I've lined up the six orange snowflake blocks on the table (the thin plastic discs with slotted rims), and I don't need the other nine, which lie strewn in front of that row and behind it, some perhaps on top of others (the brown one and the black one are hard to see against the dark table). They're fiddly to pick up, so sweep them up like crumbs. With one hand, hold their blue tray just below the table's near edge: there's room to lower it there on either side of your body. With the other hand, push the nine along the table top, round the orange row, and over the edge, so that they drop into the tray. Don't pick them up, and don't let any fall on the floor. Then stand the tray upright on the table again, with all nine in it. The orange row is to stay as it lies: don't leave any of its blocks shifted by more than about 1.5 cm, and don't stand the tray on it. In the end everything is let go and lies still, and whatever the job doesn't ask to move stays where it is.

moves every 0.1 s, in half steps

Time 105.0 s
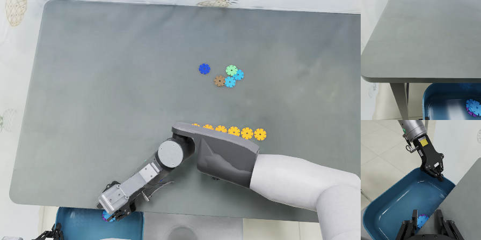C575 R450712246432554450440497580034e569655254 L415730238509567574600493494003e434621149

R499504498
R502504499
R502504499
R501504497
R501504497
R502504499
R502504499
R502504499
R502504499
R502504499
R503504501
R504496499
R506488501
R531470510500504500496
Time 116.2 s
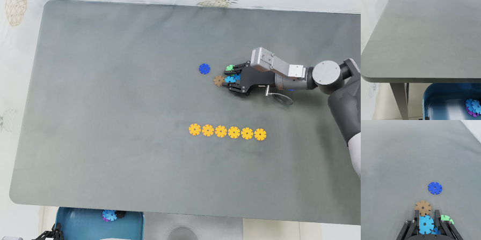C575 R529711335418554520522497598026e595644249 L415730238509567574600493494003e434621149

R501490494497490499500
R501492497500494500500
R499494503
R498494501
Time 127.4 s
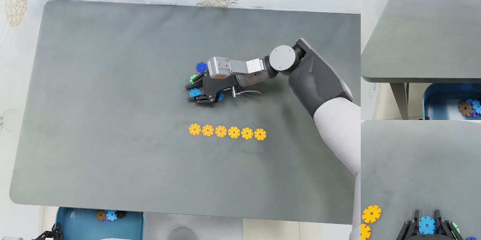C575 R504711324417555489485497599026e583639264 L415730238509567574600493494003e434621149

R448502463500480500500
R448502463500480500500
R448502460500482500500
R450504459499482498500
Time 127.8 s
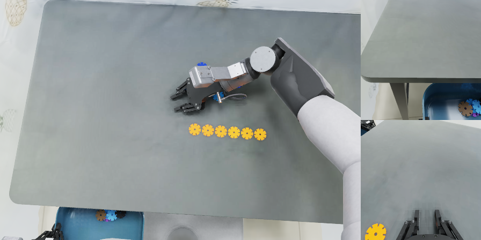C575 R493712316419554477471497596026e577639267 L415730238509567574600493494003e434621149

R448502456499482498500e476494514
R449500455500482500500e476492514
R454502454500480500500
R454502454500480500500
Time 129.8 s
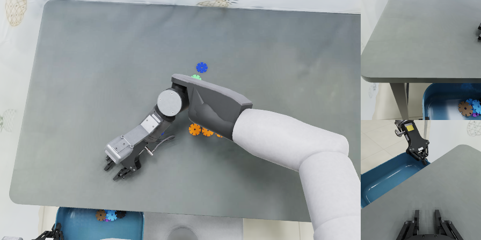C575 R452712268438555444432497573026e557641270 L415730238509567574600493494003e434621149

R468502437
R470502436
R472502434
R474502438
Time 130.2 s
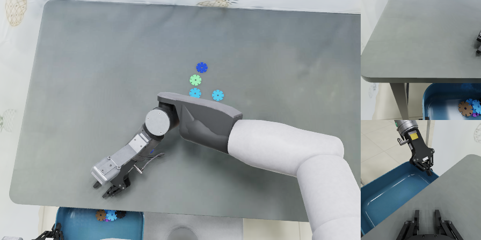C575 R446712258438555444432497573026e556643269 L415730238509567574600493494003e434621149

R475500442
R476500444
R476502444498500501500
R480498453498500501509
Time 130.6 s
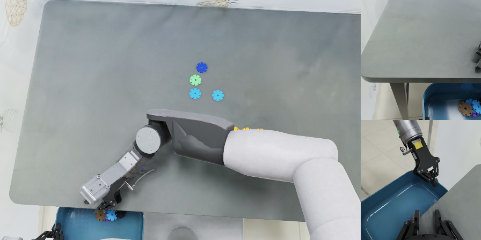C575 R442712248437555444432497574028e555645267 L415730238509567574600493494003e434621149

R485494464500498500509
R492478481500498500506
R498466489e511502498
R501476497e511502498
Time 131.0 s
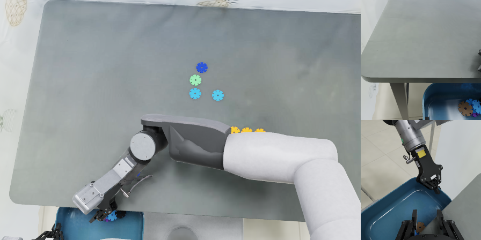C575 R440707245438555444432497573034e556645267 L415730238509567574600493494003e434621149

R499492498
R502502496
R502502496
R502502496
R502502496
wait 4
R512494511500502500500
R525488522500506500500
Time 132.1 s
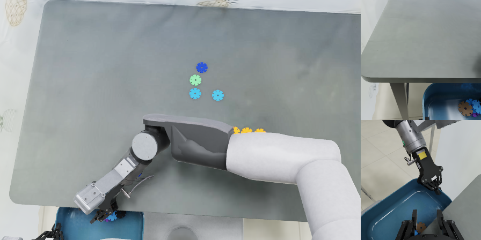C575 R442706245438554444432498573034e559645267 L415730238509567574600493494003e434621149

R554480553500512500492
R577474576501518502492
R599482597503522501494
R608488603502524499500
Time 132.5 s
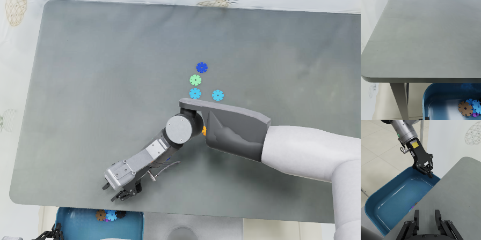C575 R455703257432554451440498580027e573642266 L415730238509567574600493494003e434621149

R611494608502524499500
R611498608503524501500e583484465
R613500607502526499500e573486462
R614502606500528500500
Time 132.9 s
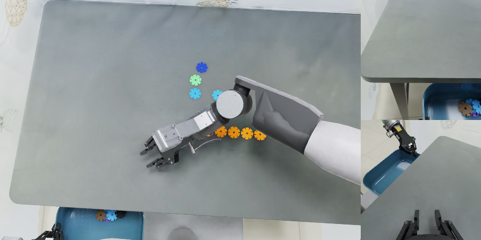C575 R479702280424554464456497590027e590637260 L415730238509567574600493494003e434621149

R614502606500526500500
R615502607501526497500
R614502609502526499500
R615502610502526499500
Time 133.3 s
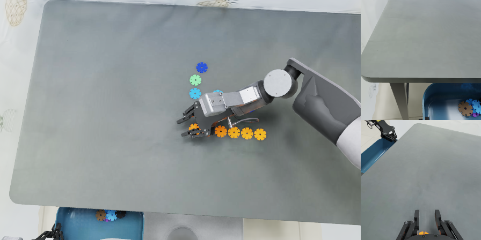C575 R502702300419554477472498596027e598634256 L415730238509567574600493494003e434621149

R614514606502526499500
R610518604502524499500
R597526591501522497500
R581526582502520499500
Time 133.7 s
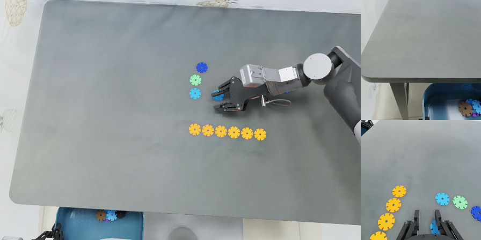C575 R523707318417555491487498599027e598633257 L415730238509567574600493494003e434621149

R553518556502512499500
R533512538502508499500
R511502519
R502500511
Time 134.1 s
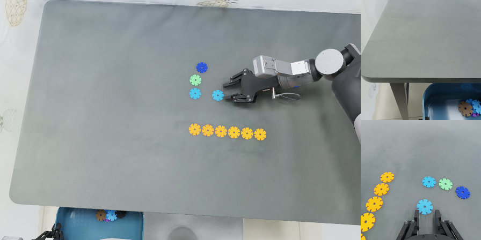C575 R529709324417555495492497600027e595634259 L415730238509567574600493494003e434621149

R498496504
R498496504
R498496504
R498496504
R499498503
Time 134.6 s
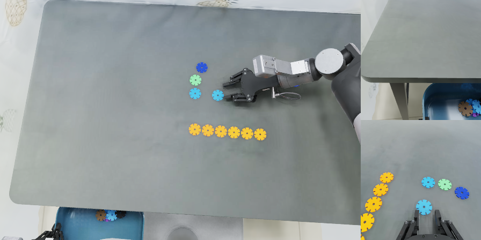C575 R529709325417555495492497600027e595634259 L415730238509567574600493494003e434621149

hold
hold
hold
R494510499
R491520497
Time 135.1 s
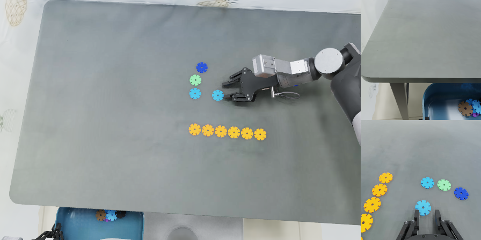C575 R528709325416555495492497600027e594635259 L415730238509567574600493494003e434621149

R492520496
R497516495
R492510491
R481506486498498501500
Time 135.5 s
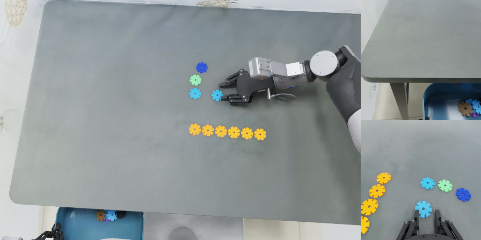C575 R526711325416554496492496600027e593635260 L415730238509567574600493494003e434621149

R471504479498492501500e497494507
R465504478499490498500e494492512
R451502471501482497500
R442500465499478498500
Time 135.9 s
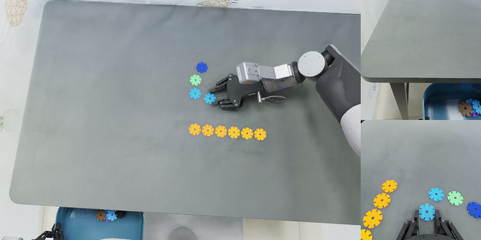C575 R518712320417555488484497599027e591635262 L415730238509567574600493494003e434621149

R434500461500478500500
R435500462500478500500
R438502460500478500500
R438502460500478500500
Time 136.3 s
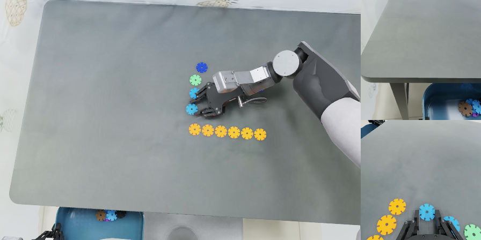C575 R506712313420555476469497595027e586636265 L415730238509567574600493494003e434621149

R440502456500478500500
R439500454500478500500
R443502452500480500500e474494518
R444502451500482500500e475492517
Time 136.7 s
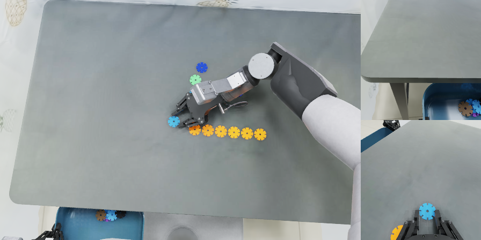C575 R494712304424554465457497590026e580636268 L415730238509567574600493494003e434621149

R449502450499482498500
R448502449499480498500
R448502446500478500500
R449502443500478500500
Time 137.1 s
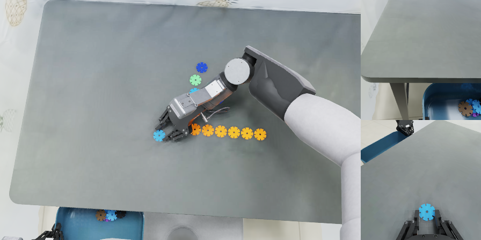C575 R485712296428555456446497584026e575636270 L415730238509567574600493494003e434621149

R451502444500480500500
R452502441500480500500
R454502440500482500500e470492513
R455502439497484499500e472492512
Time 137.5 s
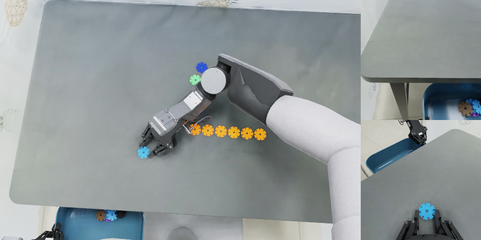C575 R475712285434554448436497577026e569636272 L415730238509567574600493494003e434621149

R462504438501486497500
R460502438500488500500
R462502434500492500500
R462502434
